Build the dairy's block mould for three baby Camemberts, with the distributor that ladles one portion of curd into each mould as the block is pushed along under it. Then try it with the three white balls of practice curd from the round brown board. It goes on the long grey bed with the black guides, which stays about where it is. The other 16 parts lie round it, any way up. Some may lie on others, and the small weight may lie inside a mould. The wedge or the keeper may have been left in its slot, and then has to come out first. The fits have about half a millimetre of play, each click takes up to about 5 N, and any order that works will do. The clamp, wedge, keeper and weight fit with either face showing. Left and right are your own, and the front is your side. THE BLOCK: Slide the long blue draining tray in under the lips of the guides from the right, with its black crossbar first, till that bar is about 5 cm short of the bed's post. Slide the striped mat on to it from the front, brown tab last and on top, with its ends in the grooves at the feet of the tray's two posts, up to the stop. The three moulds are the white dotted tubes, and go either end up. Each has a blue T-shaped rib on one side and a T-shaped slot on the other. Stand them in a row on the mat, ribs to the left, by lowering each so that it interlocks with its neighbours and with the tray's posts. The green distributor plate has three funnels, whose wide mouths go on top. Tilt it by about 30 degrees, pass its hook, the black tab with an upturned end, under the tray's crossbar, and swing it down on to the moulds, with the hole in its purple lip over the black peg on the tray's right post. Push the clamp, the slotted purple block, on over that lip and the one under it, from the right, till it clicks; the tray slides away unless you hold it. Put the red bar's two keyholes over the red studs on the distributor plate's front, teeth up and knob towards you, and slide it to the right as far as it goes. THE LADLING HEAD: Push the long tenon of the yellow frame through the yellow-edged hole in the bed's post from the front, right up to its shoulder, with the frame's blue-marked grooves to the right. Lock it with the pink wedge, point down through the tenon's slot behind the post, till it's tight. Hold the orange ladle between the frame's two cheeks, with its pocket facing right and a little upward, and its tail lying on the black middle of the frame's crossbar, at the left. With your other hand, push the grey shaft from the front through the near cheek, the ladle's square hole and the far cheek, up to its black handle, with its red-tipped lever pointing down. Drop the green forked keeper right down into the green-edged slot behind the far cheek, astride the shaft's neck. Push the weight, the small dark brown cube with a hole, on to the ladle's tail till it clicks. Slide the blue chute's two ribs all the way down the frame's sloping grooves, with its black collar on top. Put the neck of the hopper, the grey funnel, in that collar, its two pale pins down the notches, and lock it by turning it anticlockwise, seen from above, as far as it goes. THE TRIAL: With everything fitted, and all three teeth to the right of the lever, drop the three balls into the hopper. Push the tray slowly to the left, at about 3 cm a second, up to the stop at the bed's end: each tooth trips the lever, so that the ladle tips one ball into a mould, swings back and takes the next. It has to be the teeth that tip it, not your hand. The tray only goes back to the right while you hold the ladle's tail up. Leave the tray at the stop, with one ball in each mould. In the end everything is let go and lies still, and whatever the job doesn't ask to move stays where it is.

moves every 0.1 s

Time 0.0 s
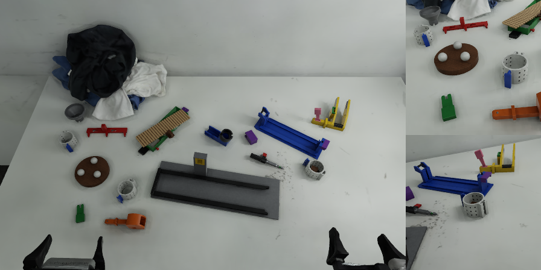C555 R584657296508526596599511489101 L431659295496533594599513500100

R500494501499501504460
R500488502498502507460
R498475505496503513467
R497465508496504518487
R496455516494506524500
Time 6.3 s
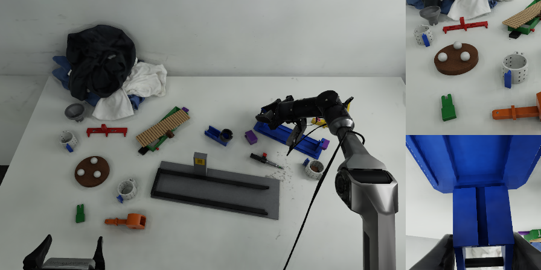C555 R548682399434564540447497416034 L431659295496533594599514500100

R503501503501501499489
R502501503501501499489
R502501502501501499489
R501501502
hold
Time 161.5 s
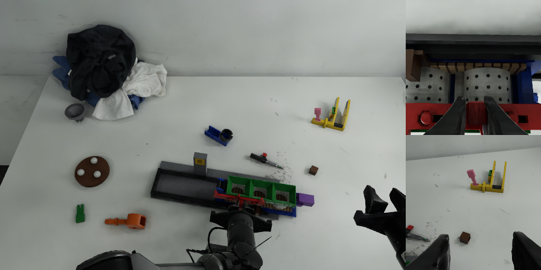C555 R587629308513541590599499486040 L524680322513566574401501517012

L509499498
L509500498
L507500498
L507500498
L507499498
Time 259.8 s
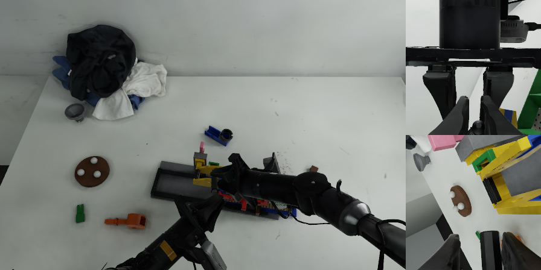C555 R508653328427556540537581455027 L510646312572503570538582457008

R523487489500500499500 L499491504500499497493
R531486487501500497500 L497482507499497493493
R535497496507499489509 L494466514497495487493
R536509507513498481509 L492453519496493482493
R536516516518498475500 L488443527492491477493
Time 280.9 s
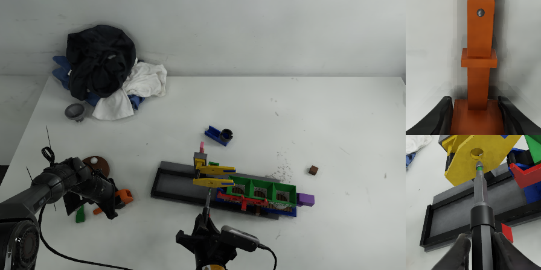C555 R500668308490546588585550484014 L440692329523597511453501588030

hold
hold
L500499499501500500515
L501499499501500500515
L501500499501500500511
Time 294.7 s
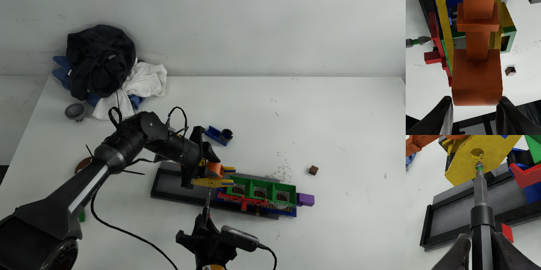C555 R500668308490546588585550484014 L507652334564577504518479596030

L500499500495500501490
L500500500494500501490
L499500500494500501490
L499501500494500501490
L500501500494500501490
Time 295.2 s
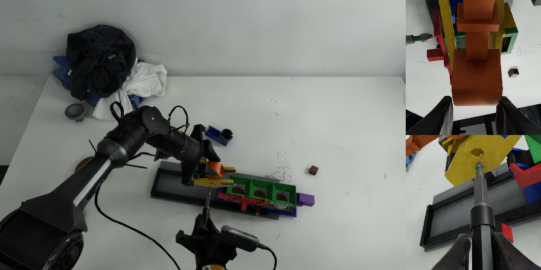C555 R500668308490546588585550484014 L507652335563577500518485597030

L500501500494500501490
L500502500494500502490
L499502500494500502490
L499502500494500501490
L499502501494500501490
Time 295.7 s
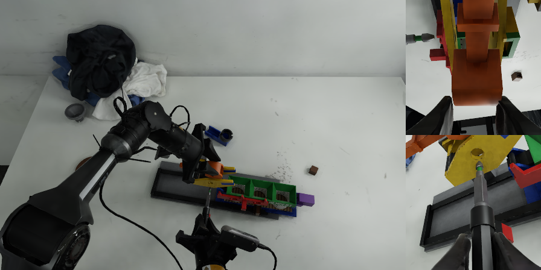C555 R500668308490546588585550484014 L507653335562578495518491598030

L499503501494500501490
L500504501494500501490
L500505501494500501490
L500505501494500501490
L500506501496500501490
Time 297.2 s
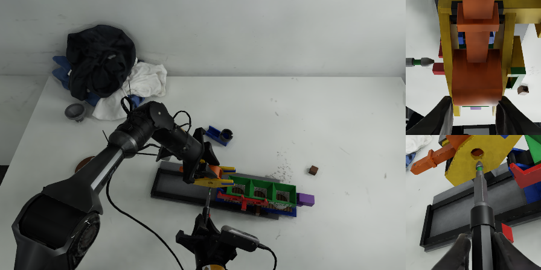C555 R500668308490546588585550484014 L507659336561579489518499598030

L501503500
L501502500
L501502500
hold
hold
hold
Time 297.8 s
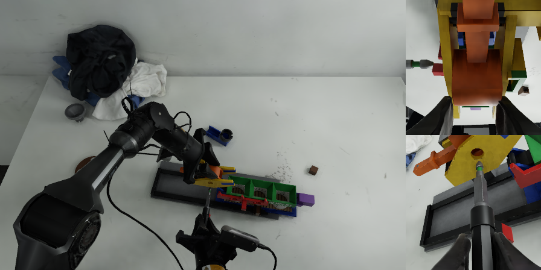C555 R500668308490546588585550484014 L507660336561579489518500598030

hold
hold
hold
hold
L500501500
L501501500500499499490
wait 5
R501498503500501500490
R501497506501502499490
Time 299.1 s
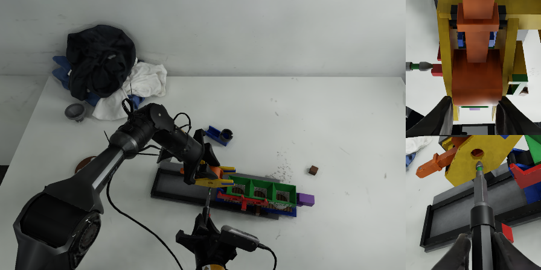C555 R500668309490546588585550484014 L507661336562578489517500598030

R501498506
R501499504
R501500503
R501499504
R502499504
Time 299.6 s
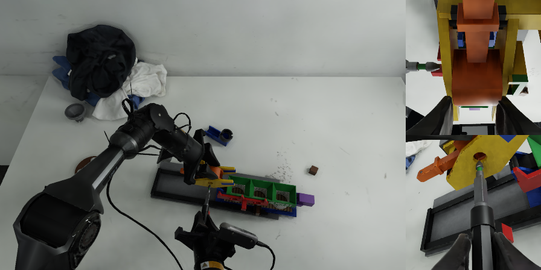C555 R500668310491545589585550483014 L507661336562578489517500598030

R502499505
R502499506
R502499506
R501499506
R500499506
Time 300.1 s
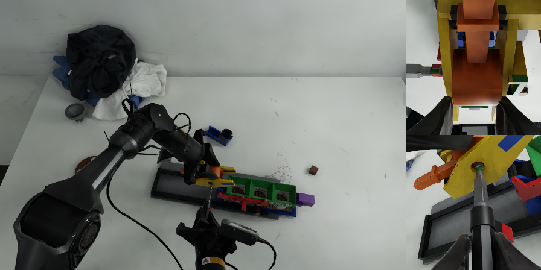C555 R501668312492545589585550482014 L507661336562578489517500598030

R500500506
R500500507
R500499507
R500499507
R501499507
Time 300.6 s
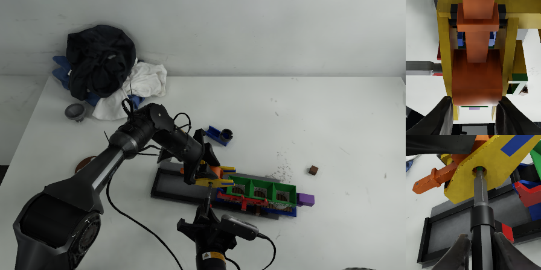C555 R501668315492545589585550483014 L507660336562578489517500598030

R501499507
R501499507
R501500507
R501500507
R501500507
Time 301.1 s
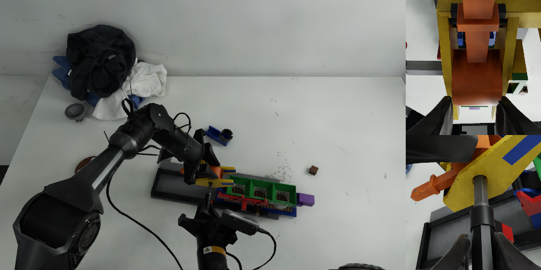C555 R502668317492545589585550483014 L508660336562578489517500598030

R501500507
R501500507
R501500508
R501500508
R501500509
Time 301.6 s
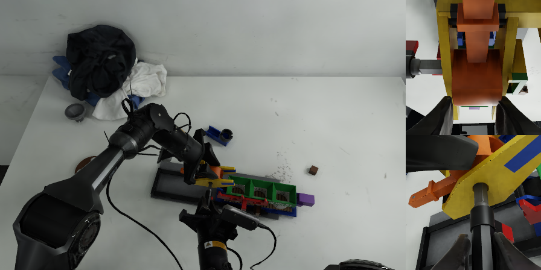C555 R502668319492545589585550483014 L508660336562578489518500598030

R501500508
R501500508
R500500500
R500500500
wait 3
R500500500499499500490
R500500500498498500490
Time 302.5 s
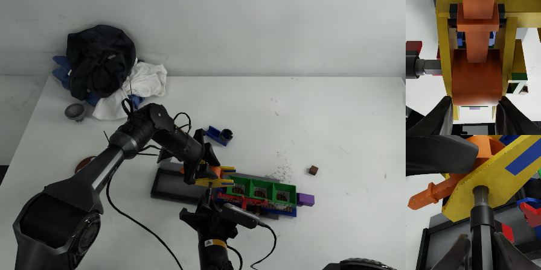C555 R502668320491545589585550483014 L508660336562578489518500598030

R501500500498498500490
R501500501
R501501503
R501501504
R500500500500500500490
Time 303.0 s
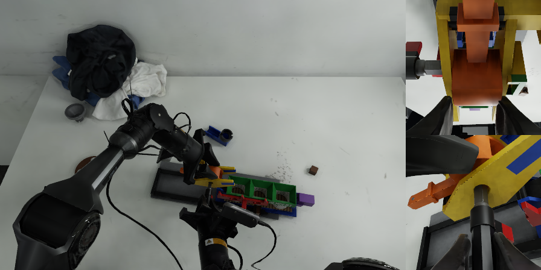C555 R502668320490546588585550483014 L507660336561578489518500598030

hold
R500500499
hold
R500500498
R499501496499498500490
R499501496
R500501495
R500501497
R501502500
R501502501
R501502502
R502502503
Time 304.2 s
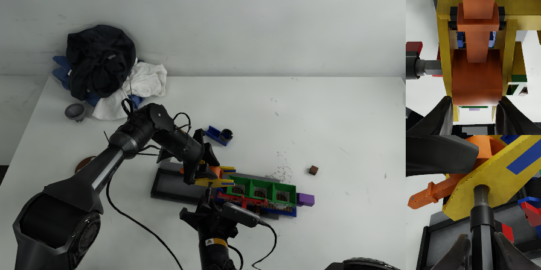C555 R502668320490546588585550483014 L507660336561578489517500598030

R502502504
R500500500500500500490
hold
R500500500
hold
R500501499500500501490
R500501498500500502490
R500501497500500503490
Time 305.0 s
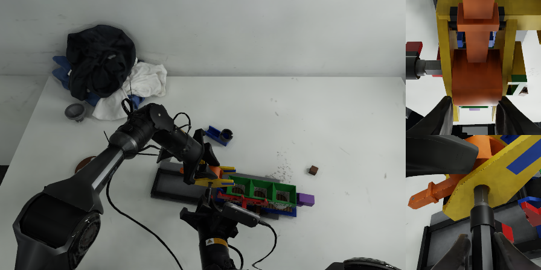C555 R502668320490546588585550483014 L507660336561578489518500598030

R500501496500499503490
R500502496
R500502496500499503490
R500502495500499503490
R500501495500499503490
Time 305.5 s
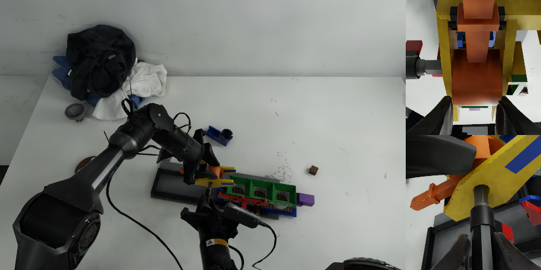C555 R502668320488545588583554484014 L507660336561578489518500598030

R501502498
R502502500
R502502501
R502502502
R501502502
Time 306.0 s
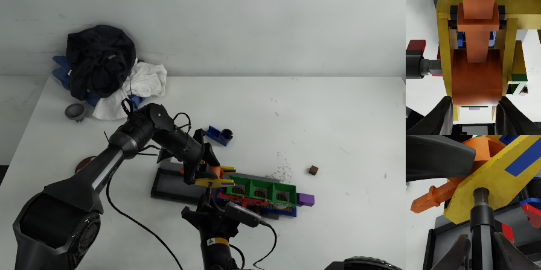C555 R502668321488545589582554484014 L507660336562578489517500598030

R501502502
R501502501
R501502501
R501502500
R500502499
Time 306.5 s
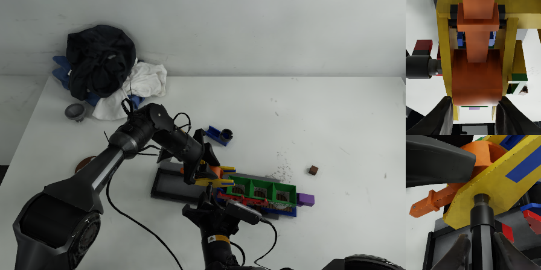C555 R502668322488545589582554484014 L507660336562578489517500598030

R500502498
R500502498
R500502498
R500502498
R500502499
R500502499
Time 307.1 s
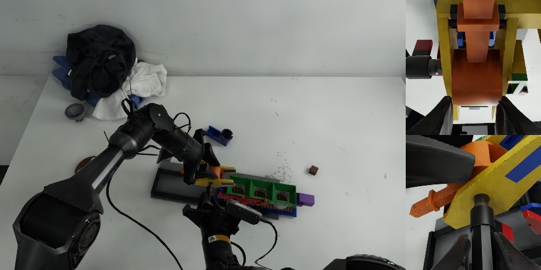C555 R503668322487545589582555484014 L507660336562578489517500598030

R500502499
R500502499
R500502499
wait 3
L500500499
L500501498
hold
hold
L499500499499500500514
L499500499499501500513
L500500499499501500509
hold
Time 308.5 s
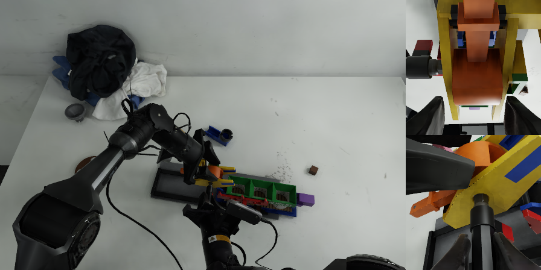C555 R503668322487545588582555484014 L507660336562578489517500598041

hold
hold
hold
hold
L500502499
L500502499
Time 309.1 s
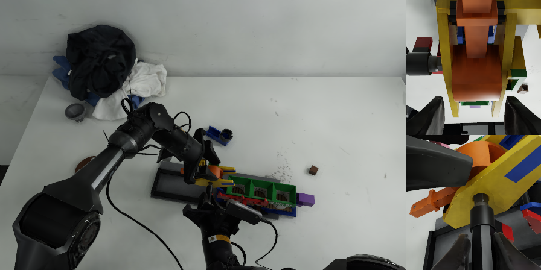C555 R503668322487545588582555484014 L508660336562578489518500598041

L500502499
L500502500
L500502500
hold
R500499500
R501498500500500499490
hold
R501499500500500498490
R500499500500500497490
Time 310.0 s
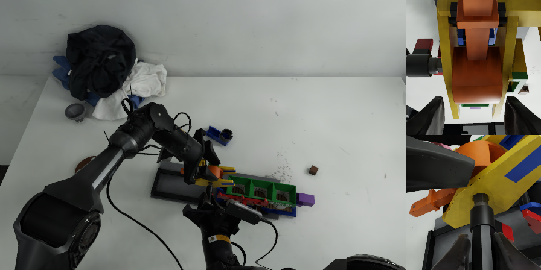C555 R503668322487545588583554485014 L508660336562578489518500598041

R500498500499500497490
R500498500
R499498500499501498490
R499498500
R500498501500501498490
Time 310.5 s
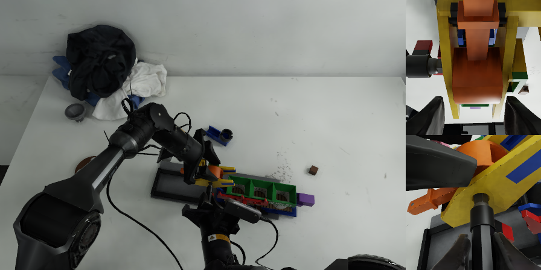C555 R503668322488547588585551484014 L508660336562578489518500598041

R501498503
R501498505
R501499505
R501499506
R501499507
R501499508
R501499508
R500500500500500500490
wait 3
R500499501
hold
R500499501499499500490
hold
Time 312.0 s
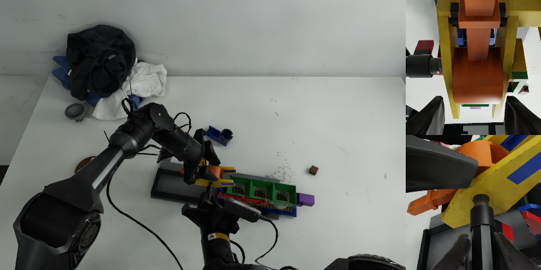C555 R503668322489548587584551483014 L508660336562578489518500598041

R500500502
R500500503499499499490
R500500504
R500500505
R500500500
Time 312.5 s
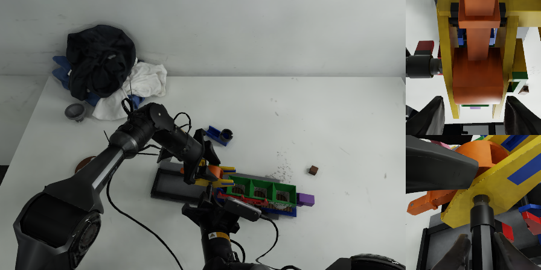C555 R503668322488548587585550483014 L508660336562578489518500598041

hold
hold
hold
R499501500
R499501499
R498501499
R498501498500499500490
R499501500
R499501502
R499501503
R500501505
R501500506
R500500500
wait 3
R499500500500500501490
R500500500
R500500500500500502490
hold
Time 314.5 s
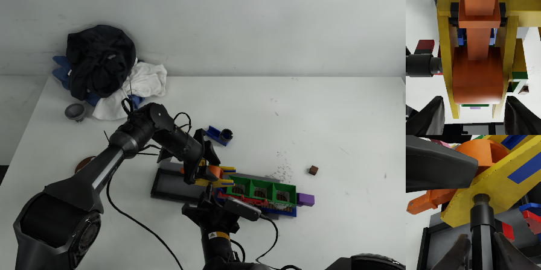C555 R502668322488549587584551483014 L508660336562578489518500598041

R500500500500499503490
hold
R501500501
R501500503
R501500504
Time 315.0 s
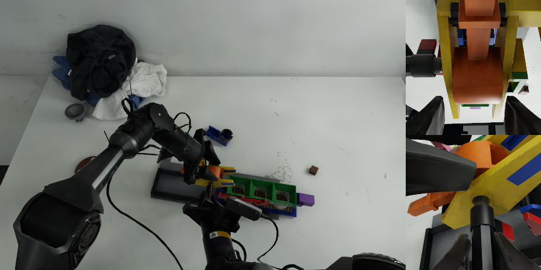C555 R503668323486548587583553484014 L508660336562578489518500598041

R501500504
R501500504
R501500504
R500500504
R501499505
R500500500
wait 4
R500499499501500499490
R500499500501501498490
R499499500501501497490
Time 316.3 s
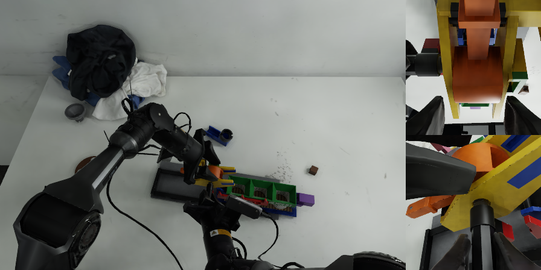C555 R503668324486548586583553484014 L508660336562578489518500598041

R500499500502501497490
R500499500502502497490
R500499501502502496490
R501499501502502496490
R501499502502501497490
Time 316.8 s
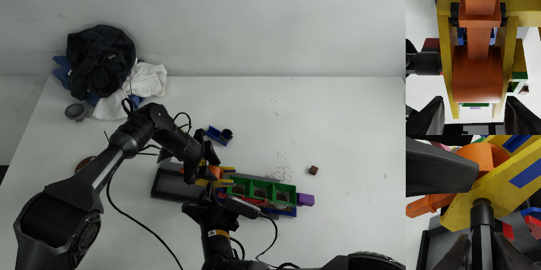C555 R502669324488548587585551483014 L508660336562578489518500598041

R501499503
R501499504
R501499504
R501499504
R501499505
R501499506
R501499507
R502499508
R502499509
R500500500500500500490
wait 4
R501499500499499500490
hold
R501499500498499500490
hold
R500499501
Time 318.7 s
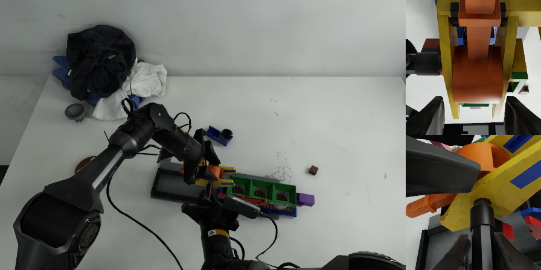C555 R502669324488549587585550484014 L508660336562578489518500598041

R501500502
R501500503
R501500504
R500500500
hold
R500500500
hold
R500499499501500501490
R500498499
R500498499502501502490
R500499498502501502490
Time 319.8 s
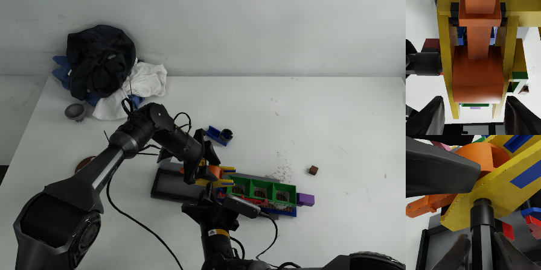C555 R502668324488549586585550483014 L508660336562578489518500598041

R501498498503501502490
R501498498503501502490
R501498498503501502490
R502498499503501501490
R502498500503501501490
